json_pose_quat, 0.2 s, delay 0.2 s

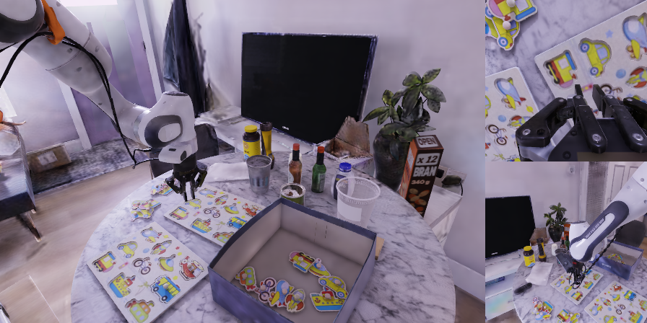R 584 215 74, -3 5 -100, 93 -37 -5, 22. Camera 147 -421 599, 66 58 -48, 64 -77 -6
{"arm": {"position": [0.584, 0.215, 0.074], "rotation": [0.028, -0.829, -0.559, 0.000], "gripper": 0.022}}

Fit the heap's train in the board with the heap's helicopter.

{"arm": {"position": [0.535, 0.339, 0.069], "rotation": [0.041, -0.828, -0.559, 0.032], "gripper": 0.023}}
